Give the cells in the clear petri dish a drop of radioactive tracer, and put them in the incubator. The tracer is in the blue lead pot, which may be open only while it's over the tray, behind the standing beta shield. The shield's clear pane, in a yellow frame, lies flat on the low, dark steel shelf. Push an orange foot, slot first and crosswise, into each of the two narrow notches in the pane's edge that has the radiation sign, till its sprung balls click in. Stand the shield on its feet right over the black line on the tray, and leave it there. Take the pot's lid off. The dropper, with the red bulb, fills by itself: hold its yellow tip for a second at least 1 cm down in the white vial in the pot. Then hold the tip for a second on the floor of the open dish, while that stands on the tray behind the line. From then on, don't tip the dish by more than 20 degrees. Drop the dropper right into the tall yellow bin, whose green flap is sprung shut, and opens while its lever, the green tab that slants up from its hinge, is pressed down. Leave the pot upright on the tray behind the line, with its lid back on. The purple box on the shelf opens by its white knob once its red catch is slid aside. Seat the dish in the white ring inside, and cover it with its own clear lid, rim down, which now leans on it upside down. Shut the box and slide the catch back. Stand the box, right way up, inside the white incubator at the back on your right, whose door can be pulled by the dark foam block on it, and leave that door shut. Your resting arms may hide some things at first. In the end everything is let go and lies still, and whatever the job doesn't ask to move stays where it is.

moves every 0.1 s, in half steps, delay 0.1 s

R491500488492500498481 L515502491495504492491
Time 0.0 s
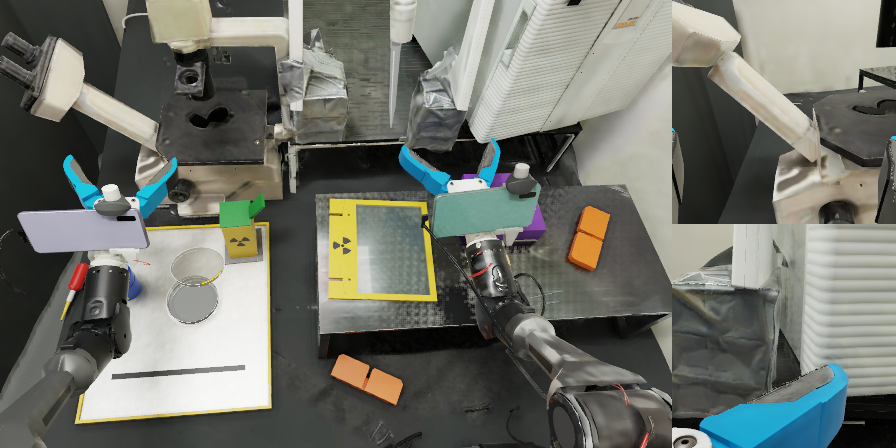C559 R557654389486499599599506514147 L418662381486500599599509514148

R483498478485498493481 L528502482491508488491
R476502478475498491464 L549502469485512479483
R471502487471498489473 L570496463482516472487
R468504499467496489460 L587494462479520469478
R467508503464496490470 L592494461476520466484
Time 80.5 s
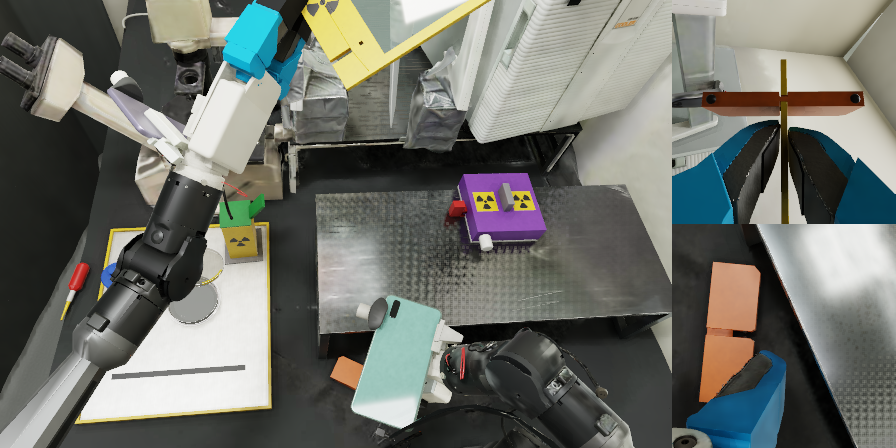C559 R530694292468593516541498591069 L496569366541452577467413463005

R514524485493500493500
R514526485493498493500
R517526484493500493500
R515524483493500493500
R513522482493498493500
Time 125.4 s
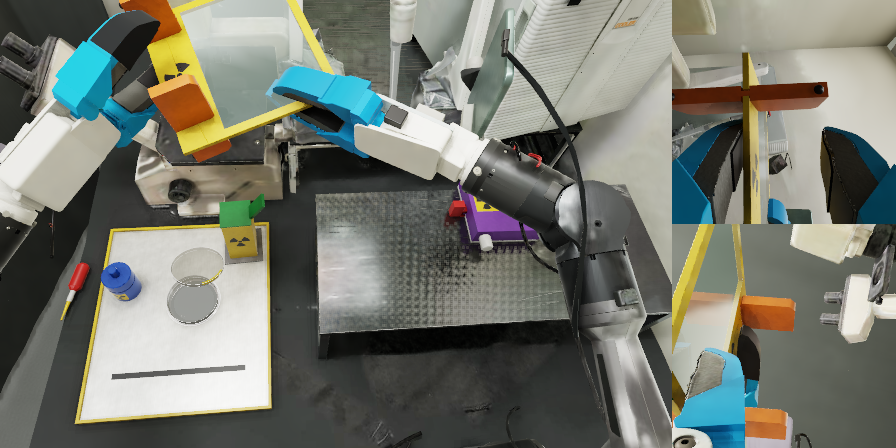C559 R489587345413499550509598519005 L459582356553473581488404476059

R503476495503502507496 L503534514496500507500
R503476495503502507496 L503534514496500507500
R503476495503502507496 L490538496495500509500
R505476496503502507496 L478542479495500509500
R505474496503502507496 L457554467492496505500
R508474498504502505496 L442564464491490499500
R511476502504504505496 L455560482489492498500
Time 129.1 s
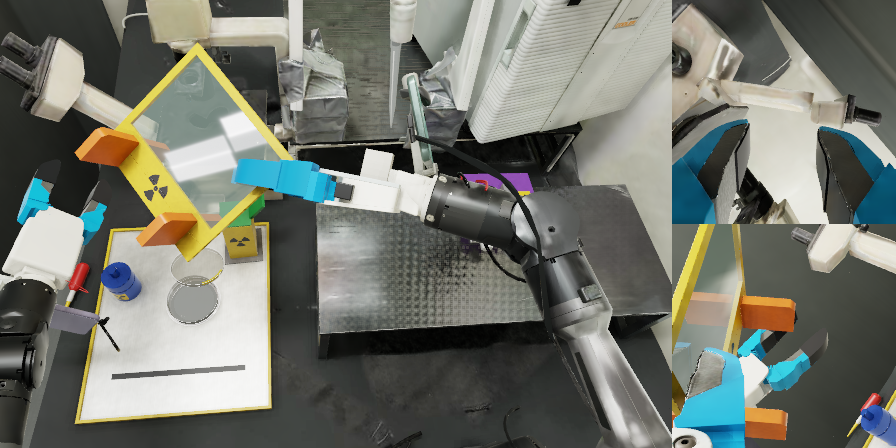C559 R477609331406515530529581551005 L409648357482536591421439508052

R472538462523482486496 L455586496468492495500
R470544461526480485496 L449590495466490491500
R474530465522482490496 L455580496470494496500
R474536463523480489496 L448586494468492492500
R473544460526478485496 L440592491464492490500
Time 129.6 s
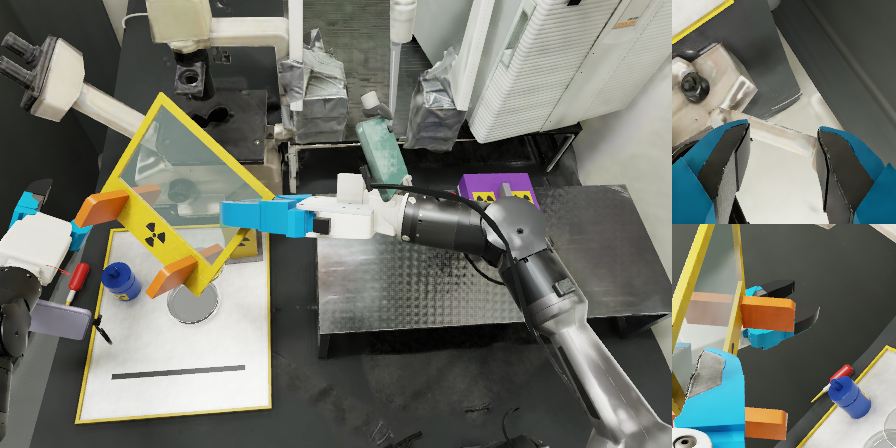C559 R472621326405524521532569565005 L402658355481553583412453510052

R475530464522480490496 L447582491469494493500
R475538461523478489496 L443588486469494490500
R474544458526476488496 L438596483468492487500
R478532463522480490496 L446586485470494491500
R477538460525478490496 L447594479468496487500
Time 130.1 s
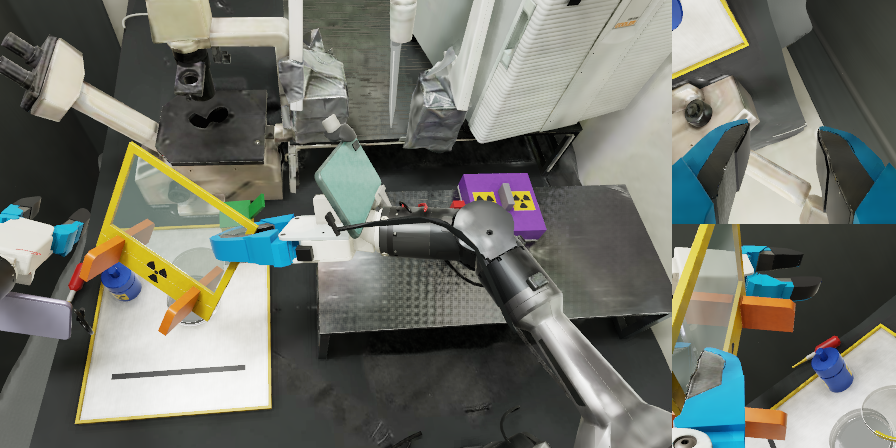C559 R467634320406533512529555578005 L394669353484567572406468509052

R475544461526478488496 L446600474466496484500
R478532468524480491496 L454590476471498487500
R478540468524480491496 L460594473472500485500
R478546468525478490496 L467598470470500484500
R482534475524482491496 L474588474475502487500
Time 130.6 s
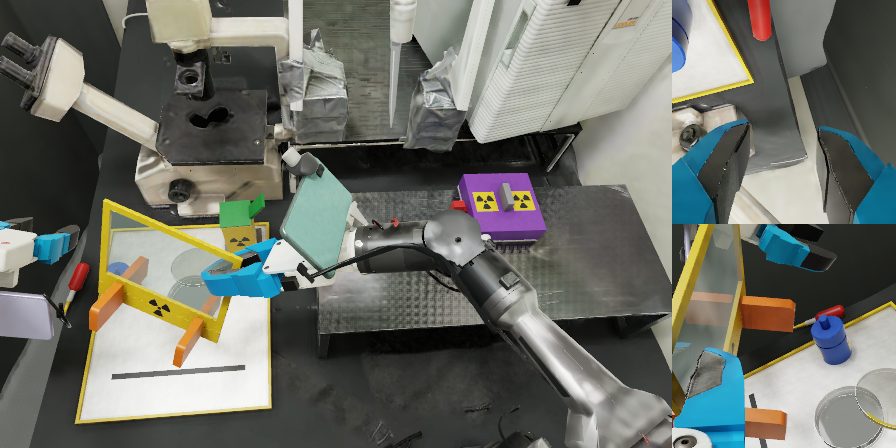C559 R464646314409541504522541589005 L388680350492578562402484507052

R481542470525478490496 L479584473476502490500
R479548466528476489496 L481578474477504491500
R480536471523478493496 L483568478480504495500
R481544470526478492496 L485560479483504497500
R482548468527476491496 L485552479486504501500
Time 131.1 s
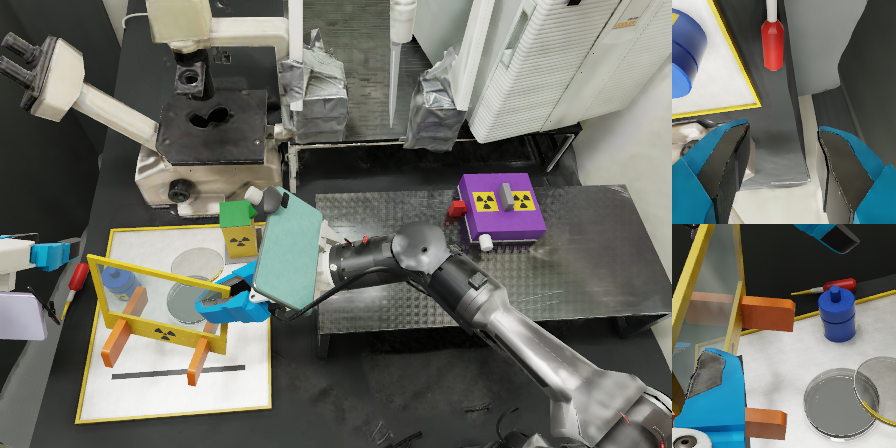C559 R461659309413550497512526596005 L387688348500584555400495506052

R483538473526478492496 L485548482487506502500
R486534473523478493496 L485548482487506502500
R487528476520480494496 L485550482487506502500
R486524477519482495496 L484550481487506502500
R489512484515486498496 L484548481486506503500
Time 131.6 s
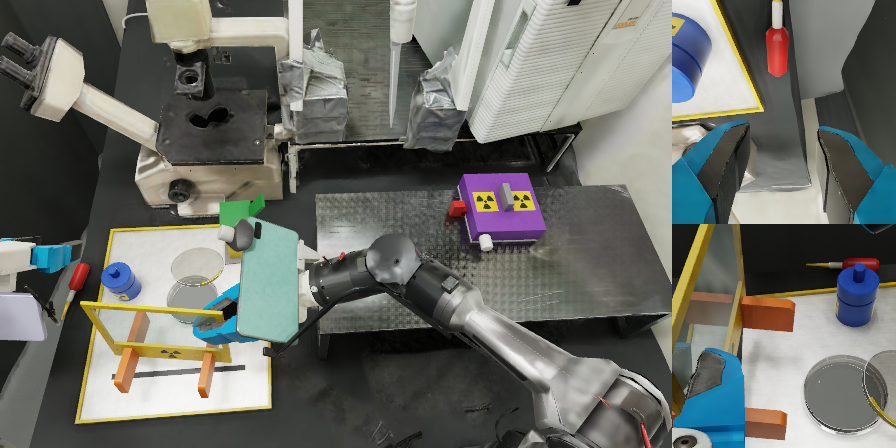C559 R458670304418557493501513599005 L387689348502584554400498506052

R491506485514488499496 L485548482486506503500
R491504488513490501496 L486548480487506502500
R493502489513490501496 L485550479487506502500
R493500489511490502496 L485552479486506501500
R493496489509490501496 L488552478486506501500
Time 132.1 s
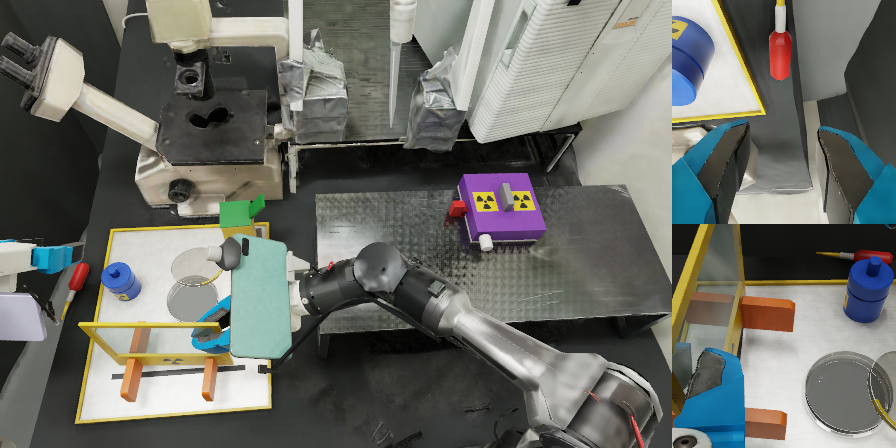C559 R457675303420560492496508600005 L388691347503585553400500506052

R493496489509490501496 L486550480485506502500
R493494489511490502496 L486546480486506503500
R492492490511490502496 L485542482488506504500
R492492490511492502496 L484542481488506504500
R494488491510492504496 L484544481488506504500
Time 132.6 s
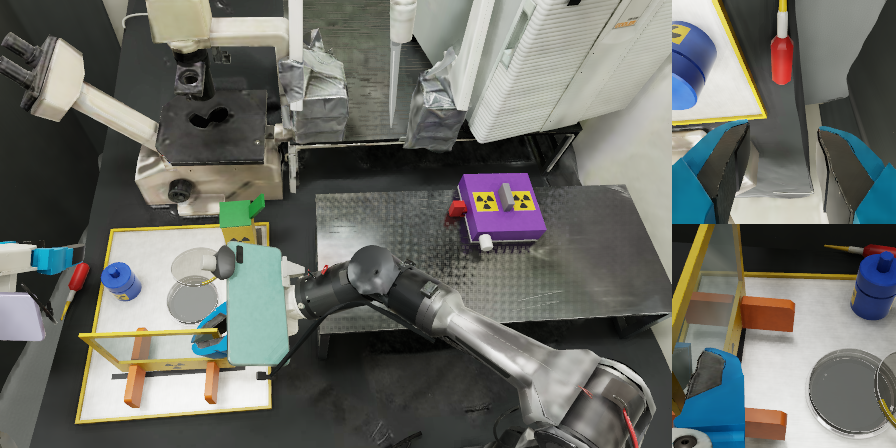C559 R457678302422562491493506600005 L388691347505586551400502506052

R494486494509494505496 L484544481490506505500
R496484495507494504496 L484544481490506505500
R494482494505496503496 L484544481488504504500
R494480494504496505496 L484544481490504505500
R494478494504496505496 L484544481490504505500
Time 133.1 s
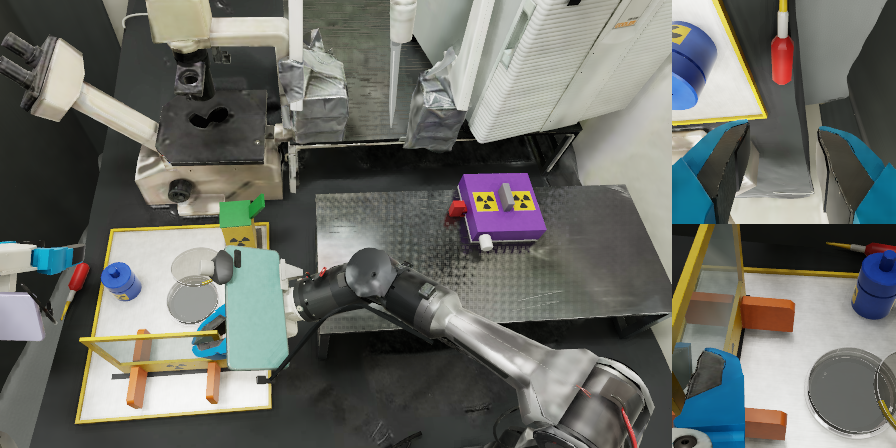C559 R457679301422563491492504600005 L388691347505586551400502507052

R494478494506496506496 L484544481490506505500
R494478494504496505496 L483540482490506505500
R494478494504496505496 L483540482490506505500
R494478494504496505496 L483540482490504505500
R493478493506494506496 L483540482490504505500
R494478494506494506496 L483540482490504505500
R494478494504496505496 L483540482490506505500
R494478491504496505496 L483540482490506505500
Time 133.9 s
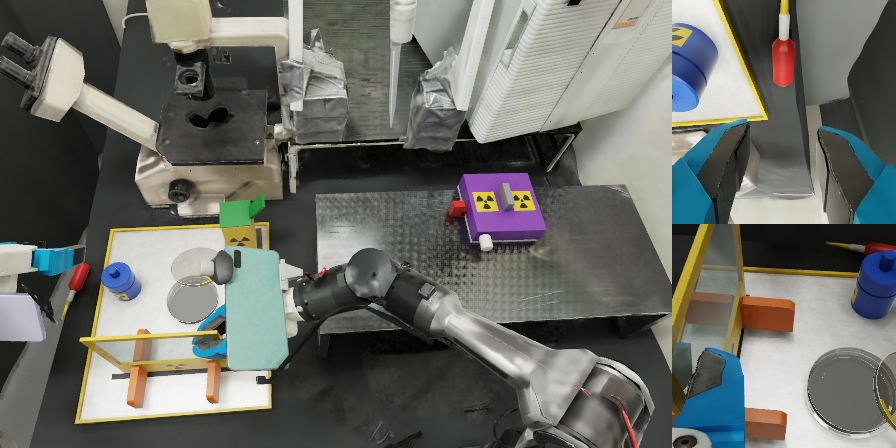C559 R457679301423563492492503600005 L388692347505586551400502507052

R494478491504496505496 L483540482490504505500
R494478494504496505496 L483540482490504505500
R494478494504496505496 L483540482490506505500
R500500500500500500496 L500500500500500500500
hold
L498506496
R499490497 L494520491495504504500
R498486496 L487540483489506507500
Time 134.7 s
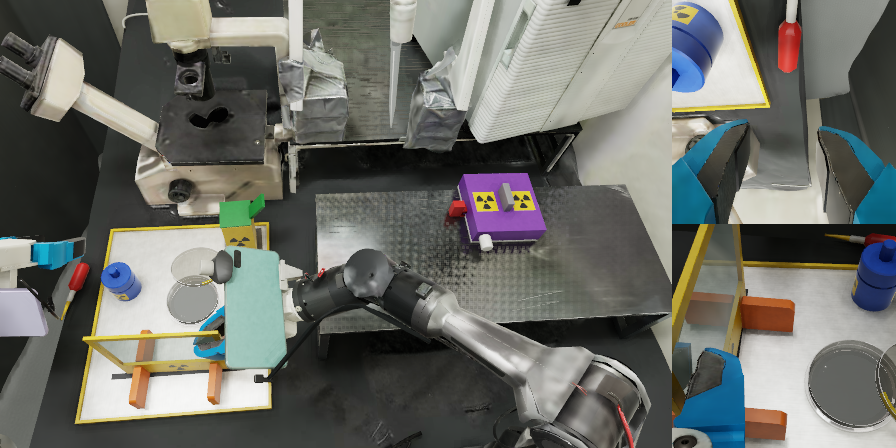C559 R457680302423563492493505600005 L389689348506584554400504504052

R498486496 L480558476485510509500
R498486496 L475568473482510510500
R498486496 L478564475483510508500
R498486496 L480554479486506508500
R498486496 L483542482490504505500
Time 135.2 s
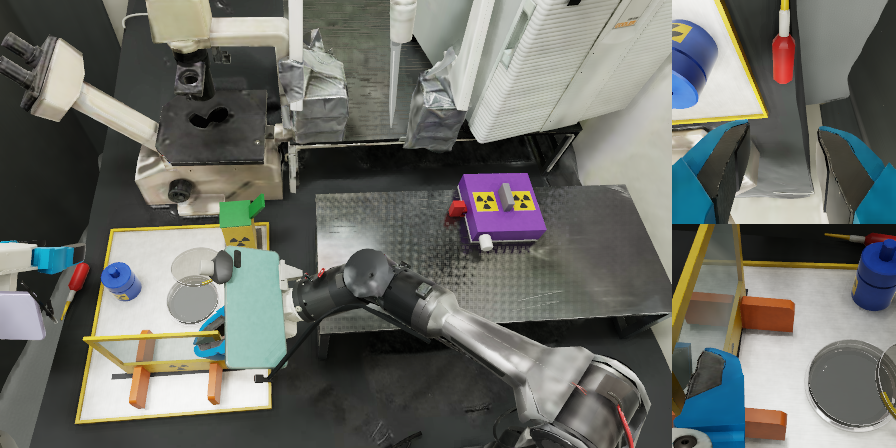C559 R457680302423563492493505600005 L388692347505586551400502507052

R498486496 L484538483490504505500
R498486496 L485536486491504506500
R498488496 L485536486492504505500
R497488498 L487536487492506505500
R498488499 L485534486492504505500
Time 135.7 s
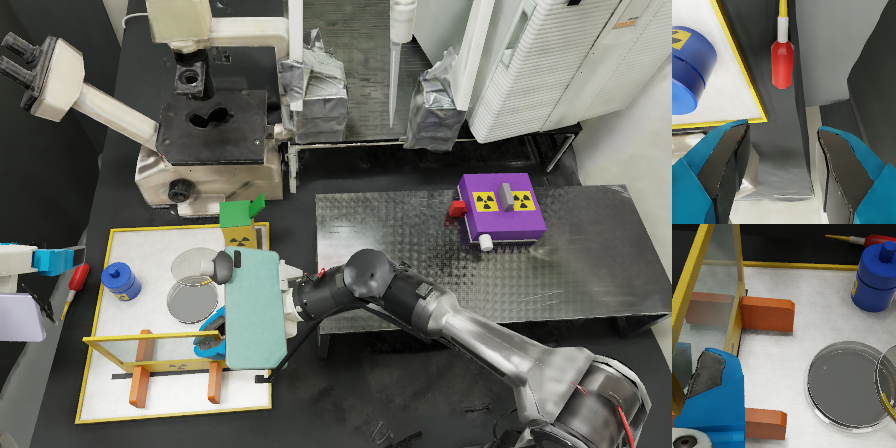C559 R457680302423563492493504600005 L388693346505586550400502507052

R498490499 L484534488492504505500
R498490499 L484534488492504505500
R498490499 L484534488492504505500
R498490499 L484534488492504505500
R498490499 L484534488492504505500
R498492499 L484534488492504505500
R498494499 L486530489492502505500
R498496499 L489520491493502503500
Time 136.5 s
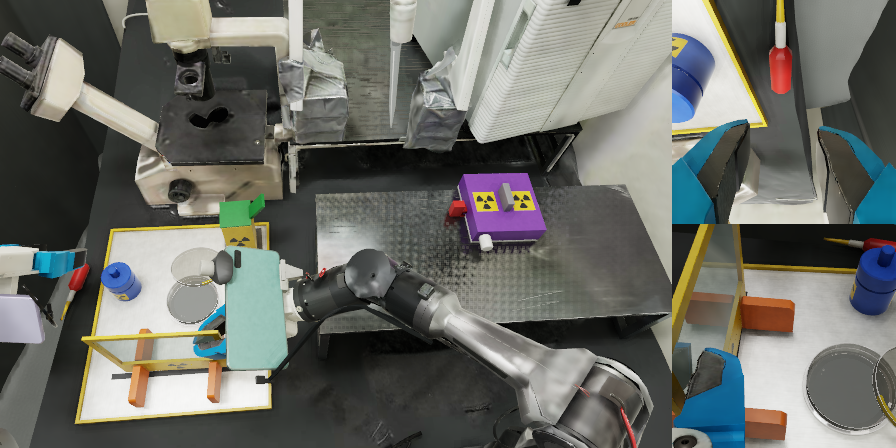C559 R457679302423563492493504600005 L387695346505587549400501508052

L491510495
L495504497
hold
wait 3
R497492498502498501496
R494482494502496504496
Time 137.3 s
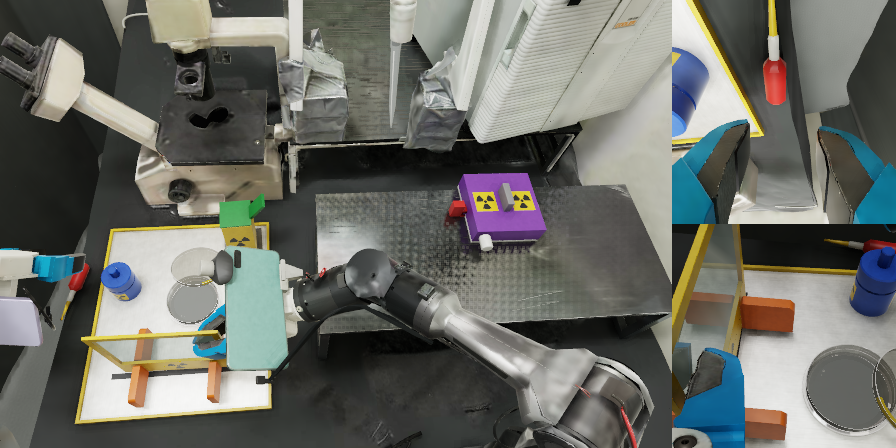C559 R457679302423563492492503600005 L386697345505588547400500509052

R494478494504496505496
R496486495
R498494496
hold
hold
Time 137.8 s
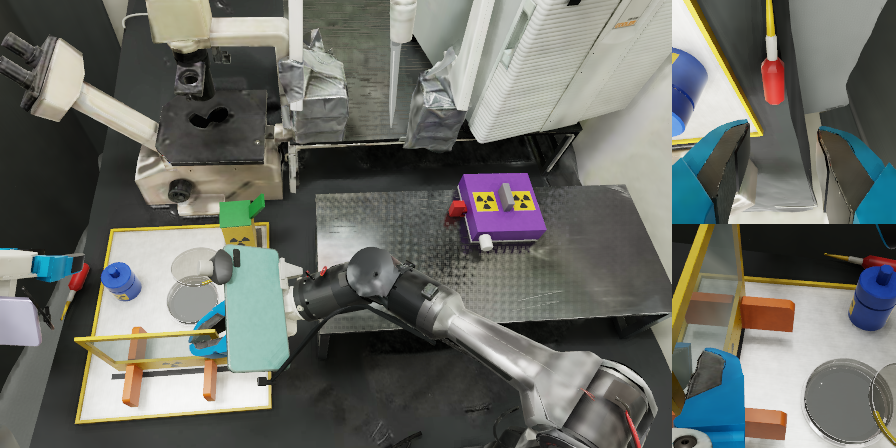C559 R456676301421561492491501600005 L386697345504588547400500509052

hold
hold
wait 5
R500516496 L506518499496500500494
R498530492499498502496 L511536497492500502494
R499540490 L514548497487500502495
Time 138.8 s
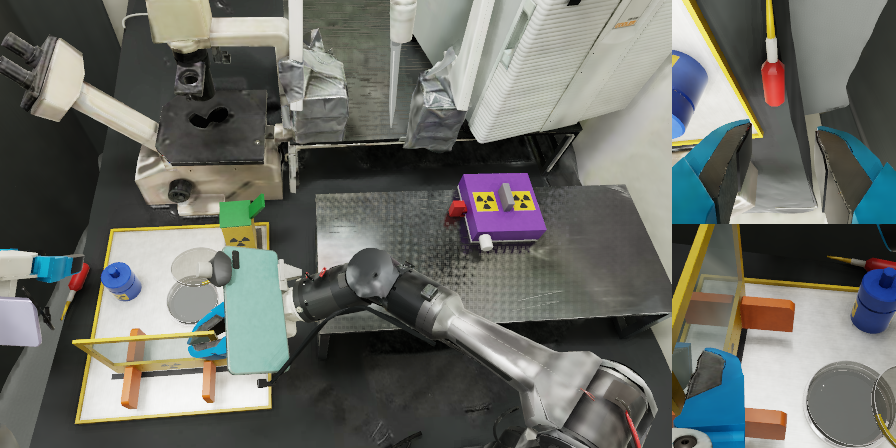C559 R456676300421561491490501599005 L386698345504589546400500509048

R501544494 L517554499488498500500
R500536500 L511538502493498500500
R501536503 L507532504494498501500
R502534504 L504528505494498501500
R504532500 L504522505
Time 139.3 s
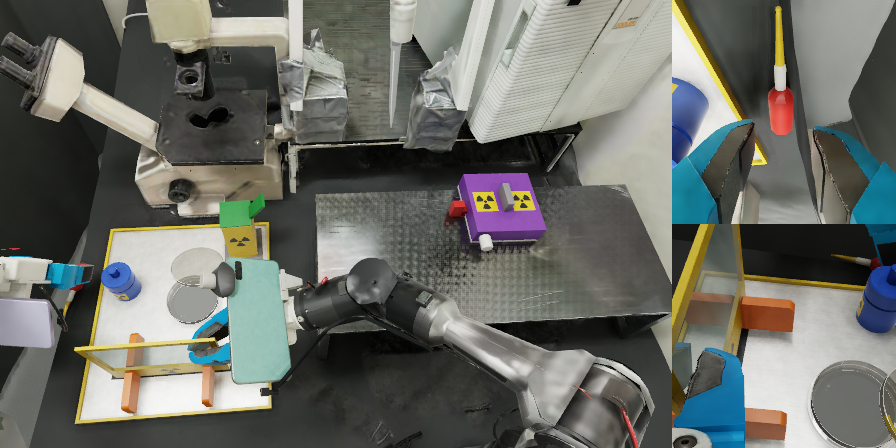C559 R455680300420559492489500599005 L388706343504592539400500510045

R504532498 L504522505
R504532498 L504520505497498501500
R504532498 L504522505
R504528498 L504518505
R505524496 L504518505497500501500
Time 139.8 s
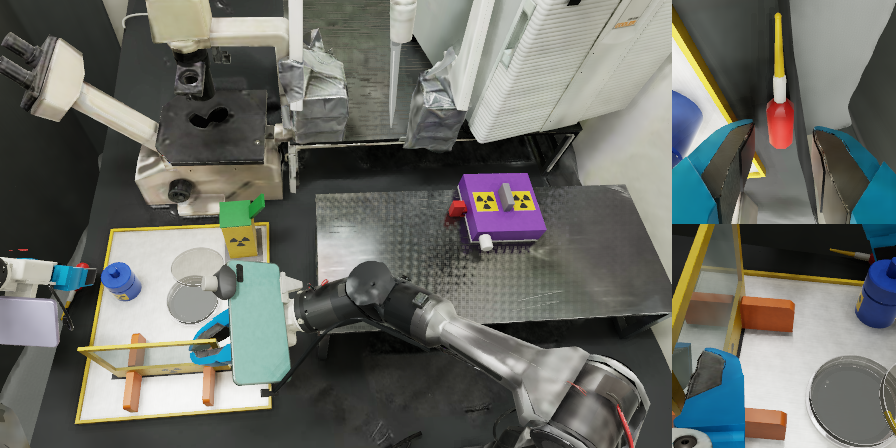C559 R455683300420559492490500599005 L387709343503593537400500509045

R506522494 L506518506
R506524494 L506520506496500500500
R506522494 L503512507
R506522494 L503506507
R506524494 L503500507
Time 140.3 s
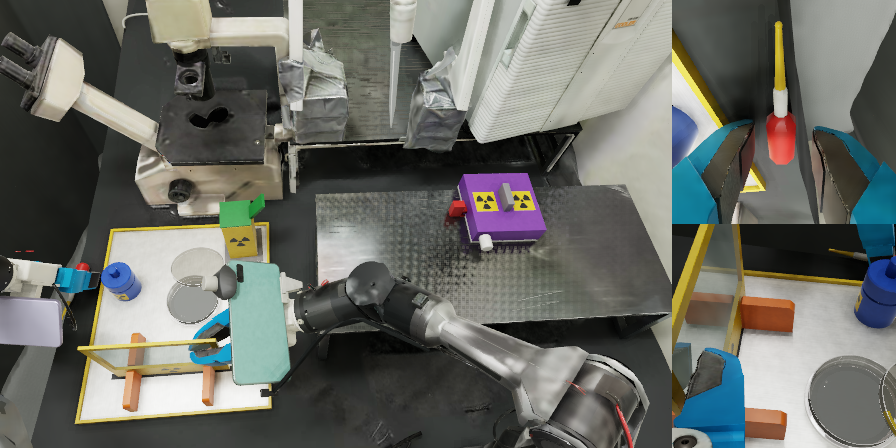C559 R455683300420559492490500600005 L388713343504594534400500509045

R506524494 L503498507
R506522494 L506498506
R506522494 L506500506
R506522494 L506500506
R506524494 L504500505
R506522494 L504500505
R506522494 L504500505
R506522494 L504500505
R506522494 L504500505
R506522494 L504500505
R506522494 L502500504
R506520494
R506520494
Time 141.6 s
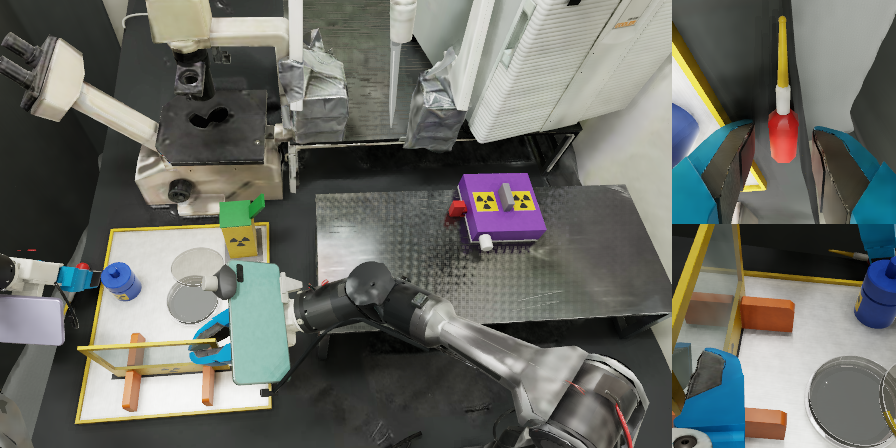C559 R455683300419559492490500600005 L388713344504594534400501509045

R506518494
R506518494
R506518494
R506518494
R506518494
R506518494
R505516496
R505516496
R505516496
R505516496
R505516496
R505516496
R505516496
R505516496
R505514496
R505514496
R505514496
R505514496
R505514496 L500500500500500500495
R505514496 L500498500500500500495
R505514496 L500498500500500500495
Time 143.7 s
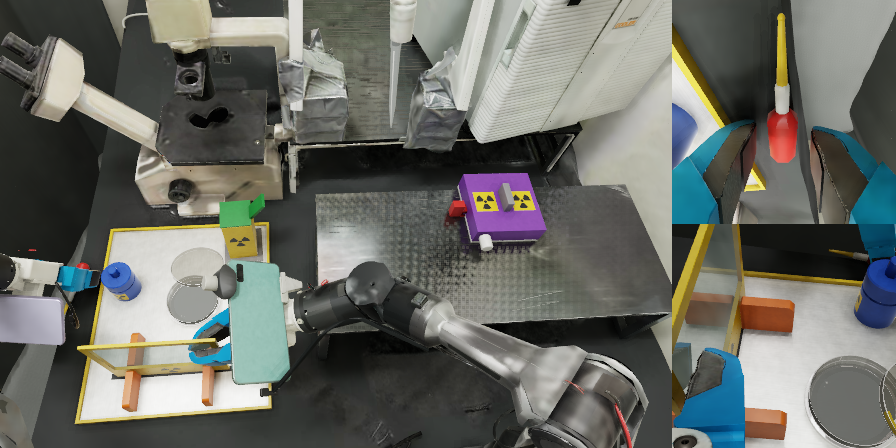C559 R455683300419559492490500600005 L388713344503594534400500509041

R505512496 L500500500500500500495
R505512496 L500500500500500500495
R505512496 L500498500500500500495
R505512496 L500500500500500500495
R505512496 L500498500500500500495
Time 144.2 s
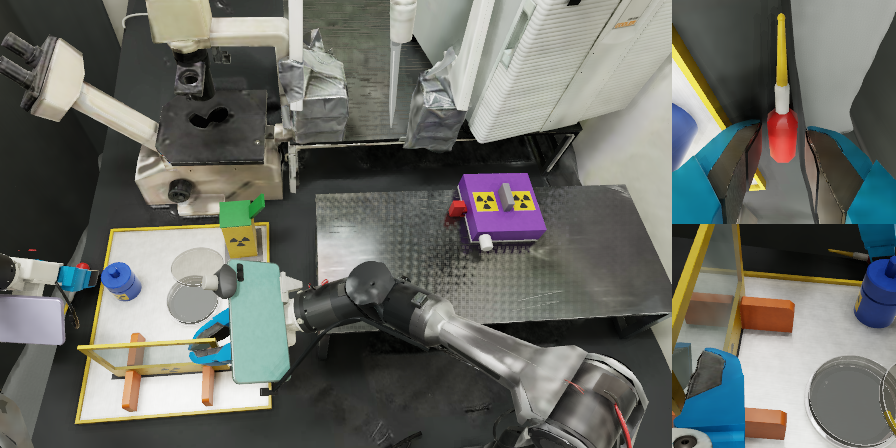C559 R455683300419559492490500600005 L388713344503594534400500509032

R505512496 L500500500500500500495
R505512496 L500500500500500500495
R505510496 L500498500500500500495
R505510496 L500498500500500500495
R505510496 L500500500500500500495
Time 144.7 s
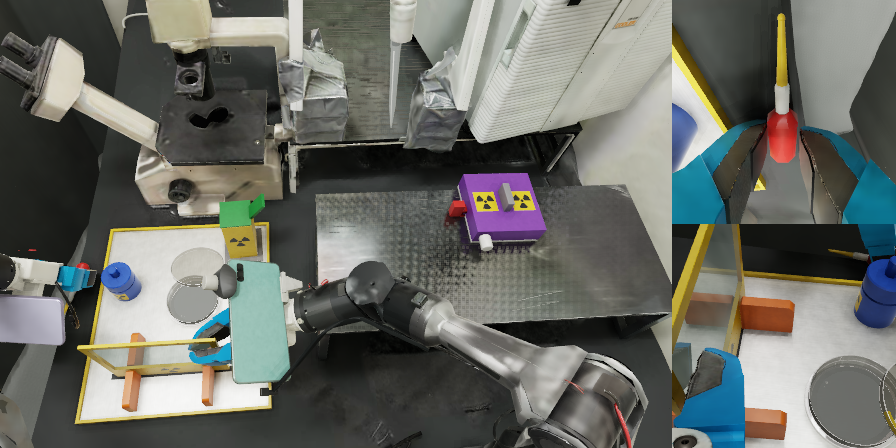C559 R455683300419559492490500600005 L388713344503594534400500509024

R505510496 L500498500500500500495
R505510496 L500498500500500500495
R503510495 L500500500500500500495
R502510497 L500498500500500500508
R502508497 L502486497504496500500
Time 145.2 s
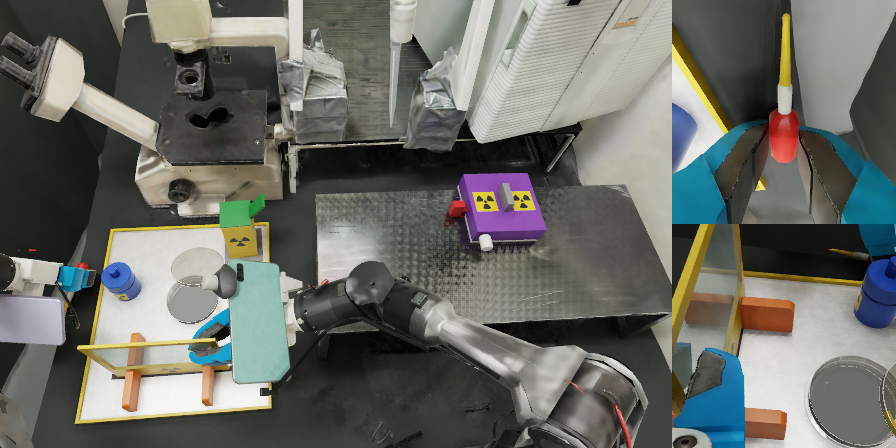C559 R455683300419559492490500600005 L388713344503594534400500509022

R502508497 L504474490507494500500
R504510498 L504462486509492501500
R504508498 L500452488512492500500
R502508497 L498454492513492498500
R502508497 L499460494511492497500
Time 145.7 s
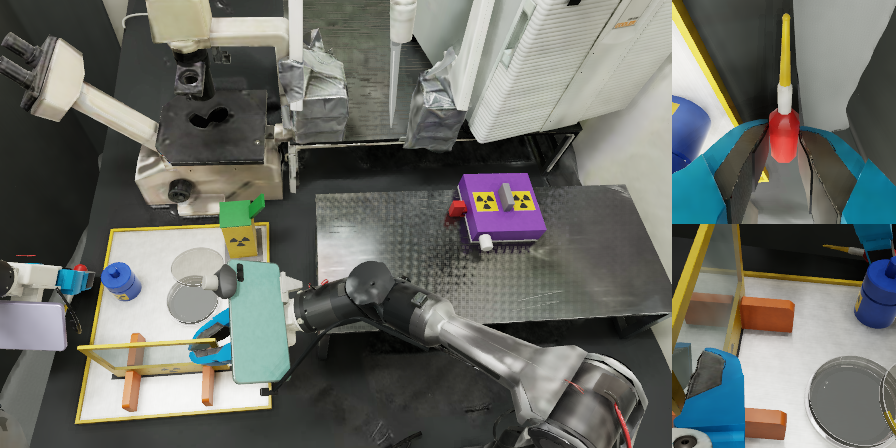C559 R455683300419559492490500600005 L389710342502593536400499507022

R502508497 L498472499508494498500
R504510498 L497480501504496500500
R504508498 L499486502
R502508497 L499488502
R502508497 L499488502
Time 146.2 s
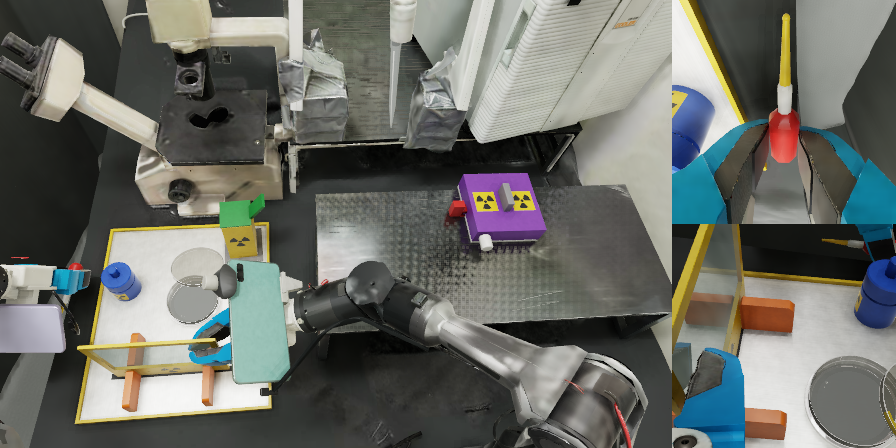C559 R455683300419559492490500600005 L389707341501592539400500503022

R502508497 L499486502
R502508497 L499486502
R504508498 L499488502
R504508498 L499488502
R502508497 L499488502
R504508498 L499486502
R502508497 L499486502
R502508497 L499488502
R504508498 L499490502
R504508498 L499492502
R502508497 L499492502
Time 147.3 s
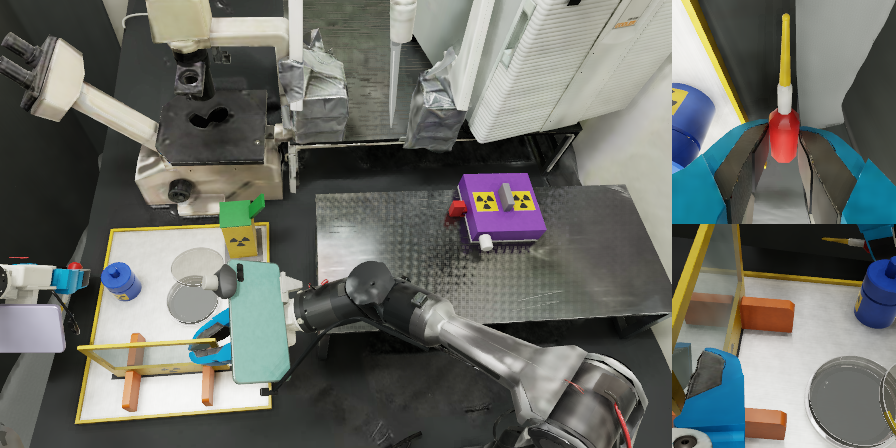C559 R455683300419559492490500600005 L389706341501592540400500503022

R502508497 L499494502
R504508498 L499496502
R504508498 L499496502
R502508497 L499496502
R502508497 L499494502
R504508498 L499496502
R504508498 L500496500
R502508497 L500496500
R502508497 L499496502
R504508498
R502508497
R502508497500498500536 L500496500501540517500
R504508498500498500536 L500496500501580536500
R502500501502500501525 L499498502501612552500
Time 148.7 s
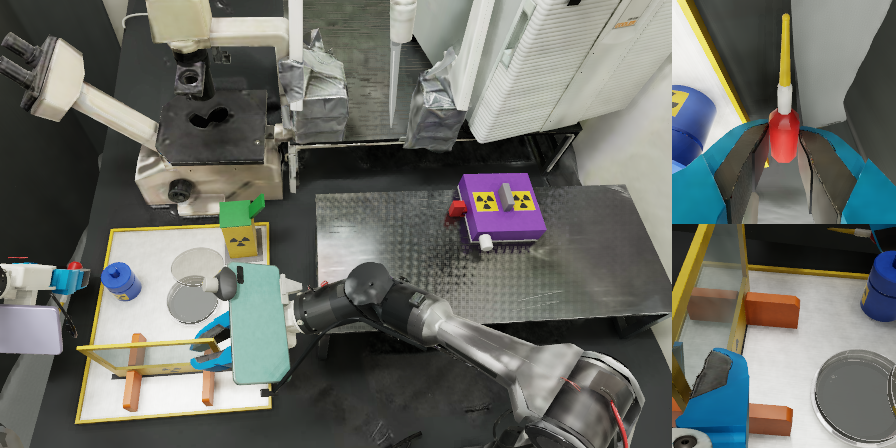C559 R456687299421560490489503599024 L389705341501592540401496513022

R491466515507502507506 L495496504502622558500
R485454521511502509500 L492496505503624560500
R485452521510502511500 L492500505503624560500
R485452521510502511500 L493504503501624559500
R485452521510502511500 L493506503499624558500
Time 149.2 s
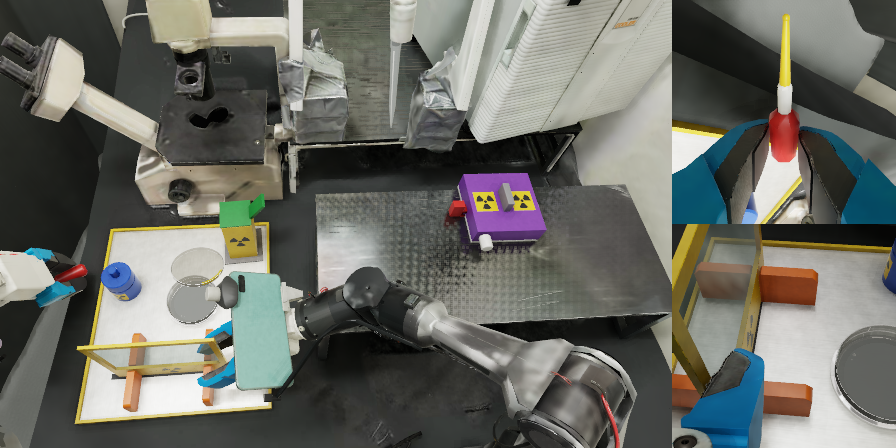C559 R458691297423562487488506599038 L389704341501591541452465580022

R485452521508502510500 L495506504499624558500
R485452521508504510500 L496508502499624558500
R485452521510504511500 L498508503500622557500
R484452523511504509500 L498508503500624557500
R499438525511504509500 L500508504499624558500
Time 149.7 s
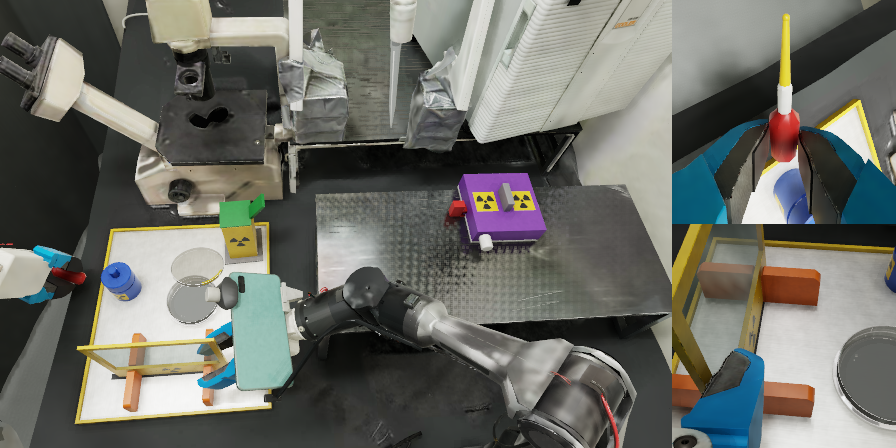C559 R458691297423562487488506599038 L389704341501591541536462585022

R513424529510504511500 L500508504499624558500
R526408530510504511500 L503512483491582541500
R532400529510504511500 L508514465484542526500
R533400530513504510500 L513520440476508516500
R533398534513504510500 L512522416469498516500
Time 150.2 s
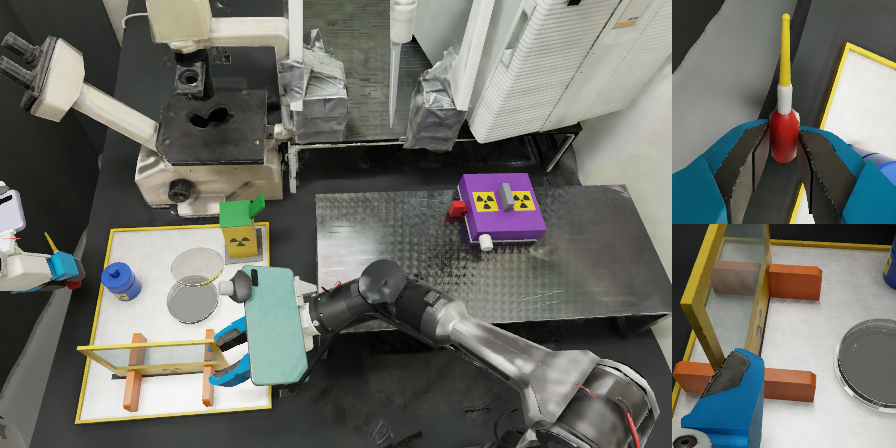C559 R463686297423563486488507599039 L389704339498592539591485539022

R536402545514506508500 L512528416471494513500
R541408556515510507500 L508532425475494510500
R538422572515516502500 L505534449482496506500
R532436585517520499500 L505536468487500502500
R510444598517524496506 L503532483493500500500
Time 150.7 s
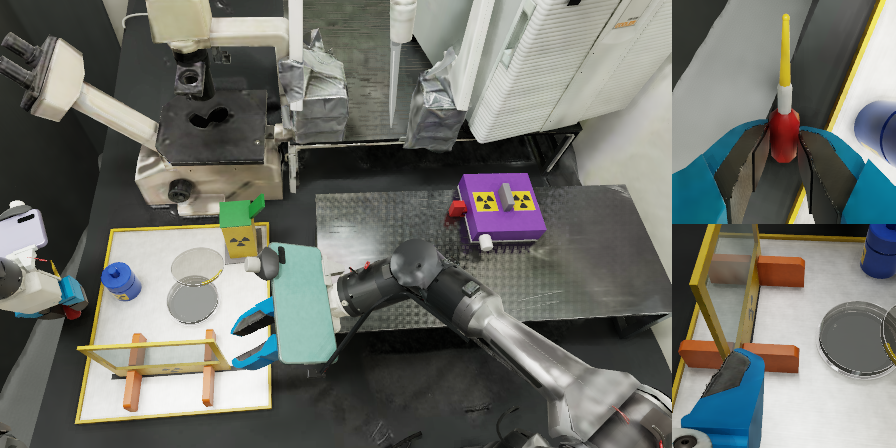C559 R473679302425565489492507599039 L391709327490597524590498543022

R491446602518526497506 L500530493
R465448603516526501505 L499522497
R447452601515526502500 L500520496
R429450588514524504500 L502520492494502501514
R421448578515524507500 L502520492494502501513
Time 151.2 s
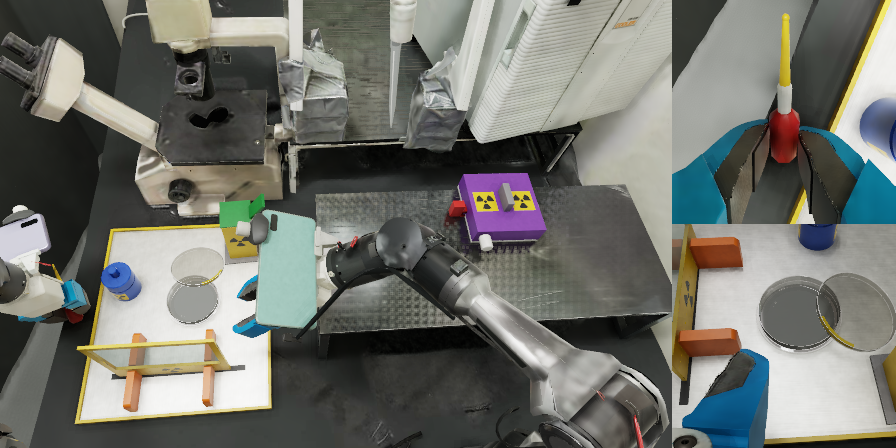C559 R471679316430572500505505600045 L391711326490596524590498544025

R413446569514524508500 L502516492494502501507
R410444562514524511500 L500514493
R407442556513524513506 L500514493
R405438552514522516506 L500514493
R403436551513522517505 L500512493501502503500
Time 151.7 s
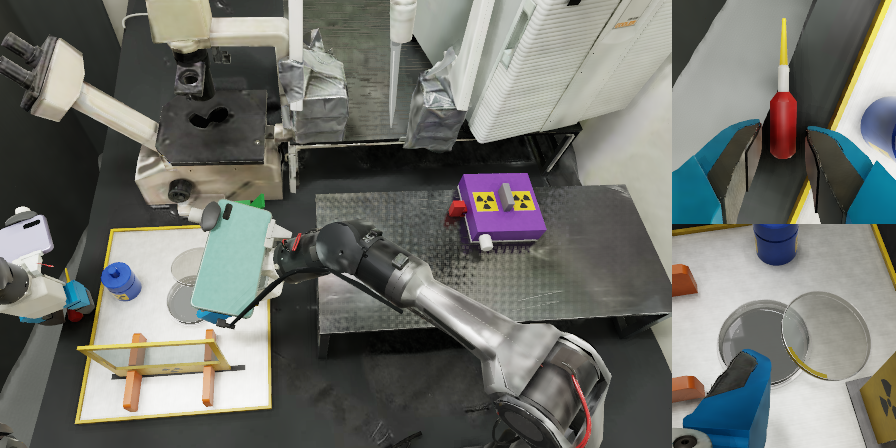C559 R456683323434575509518504598049 L391711326490597524590499544034

R401434550515522518500 L500512493509502505500
R401432550514522520500 L499506494517502510500
R400432551514522523500 L497498498525502513500
R401430554513522524500 L497498498530502516500
R405428552515520526500 L495498497532502517500
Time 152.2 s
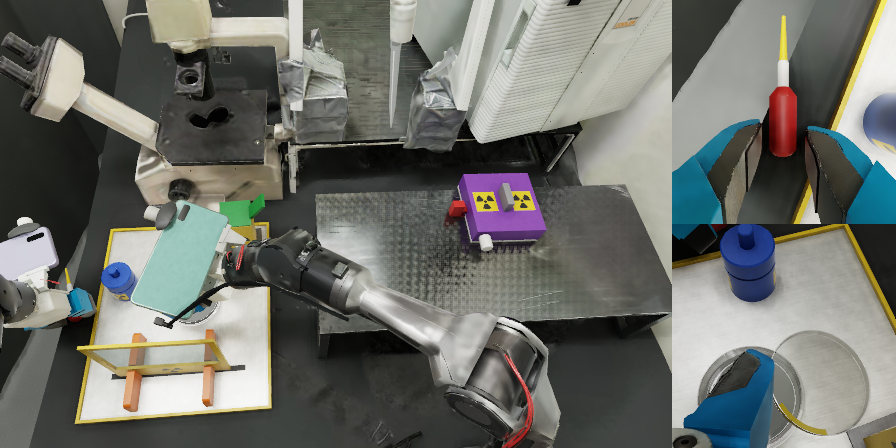C559 R442686326436575517528503596053 L391712326486594532590499544034

R425422545514514523500 L496498500525500513500
R433418541514512523500 L497500501520500510500
R436416538513510524500 L497500501516500508500
R438414537513510524500 L497500498516500508500
R441414534513510524500 L497500498515500507500
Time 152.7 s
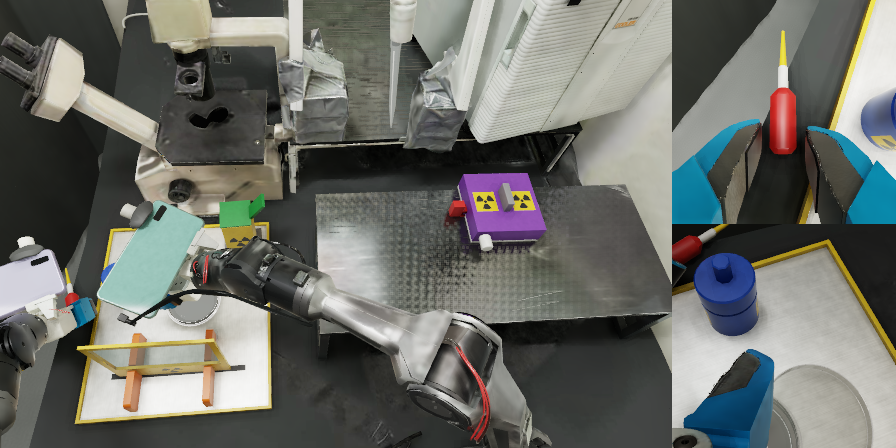C559 R431690331436573524537502593053 L391712326477584549590499543034

R452410529513508524500 L498502499509500505500
R453408527513506524500 L498502499507500504500
R454406526511504523500 L497502498509500505500
R454406526511504523500 L498502496510500506500
R457406525511504523500 L498502496509500505500
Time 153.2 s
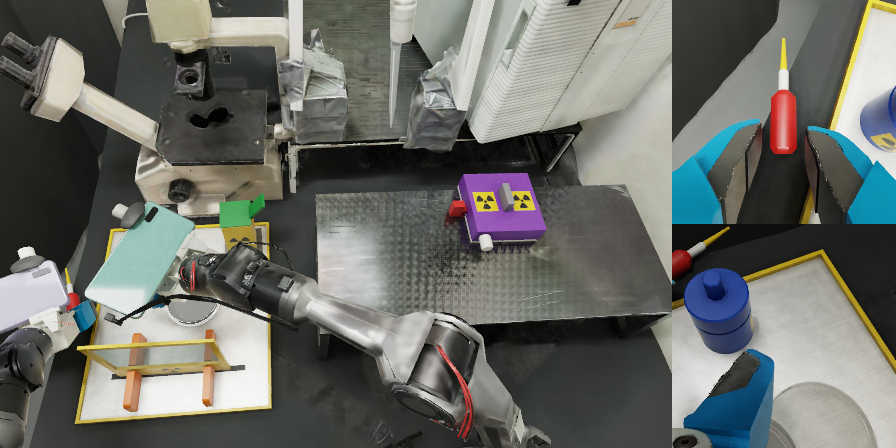C559 R427691332436572527541501591053 L391711326475580555590499543034

R458408523511504523500 L498502496507500504500
R455408524511504523500 L498502496505500503500
R459406521512502522500 L498504496
R462404519512502522500 L498504496
R467402520512500522500 L498504496
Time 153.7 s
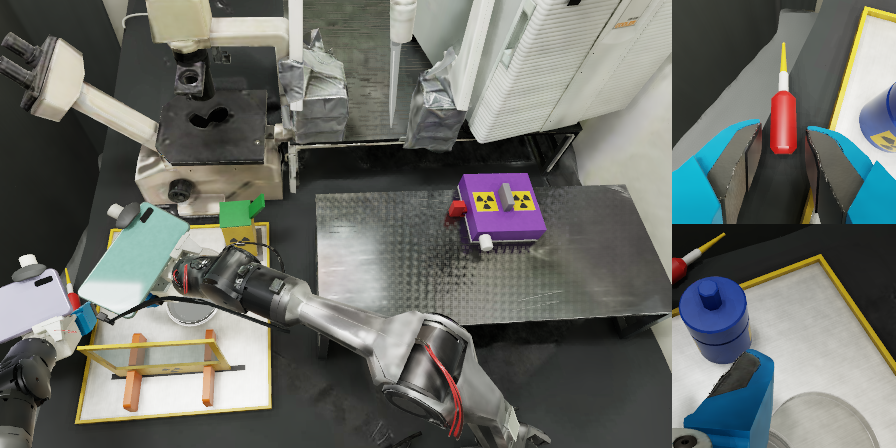C559 R424693333436571529543502590053 L391711326473576559590499543034

R468402518511500523500 L498504496
R469402521511500523500 L498504496
R470402519511500521500 L498504496
R472406518511502521500 L498504496
R472408518509502520500 L498504496
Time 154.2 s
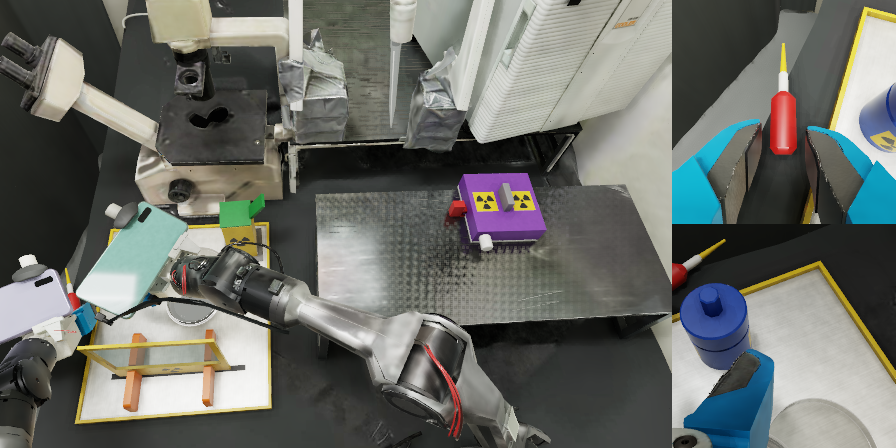C559 R423692334435570529542501591053 L391711326473576559590499543034

R473408517509502520500 L499504497
R473408517509500520500 L499504497
R473408517509500520500 L500504496
R474408515509500520500 L500504496
R475408518509500520500 L500504496
R476408516509500520500 L500504496
R476408516509500520500 L499504497
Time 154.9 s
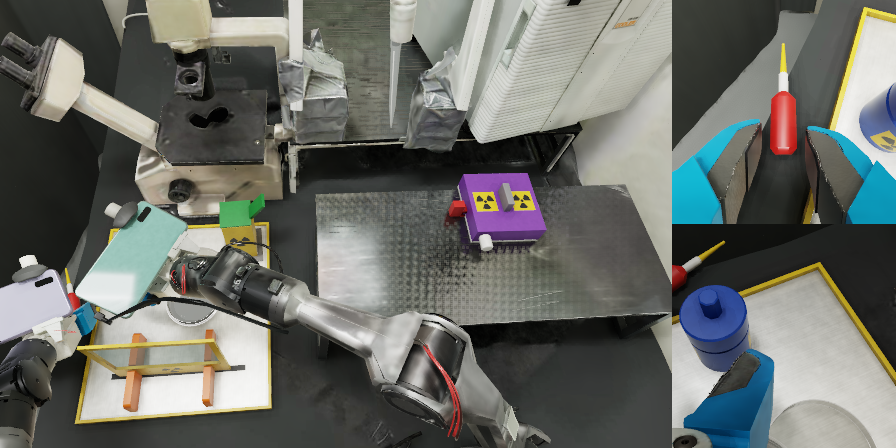C559 R423692334435570530543501591053 L391711326472575560590499543034

R474408515509500520500
R476408516509502520500
R476408516509502520500
R500500500500500500500 L500500500
hold
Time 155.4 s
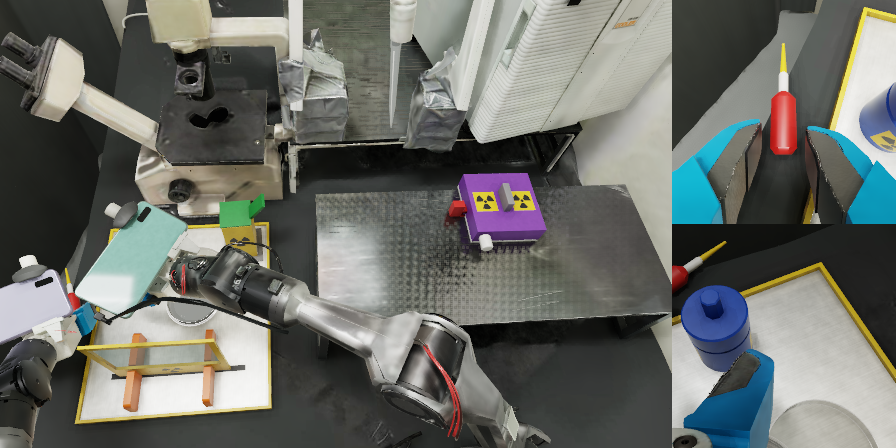C559 R423692333435570529543502590053 L391711326472575560590499543034

R496488502
R487456506504500509500
R476426513507500516500
R473418514508500517500
R474418515510500518500
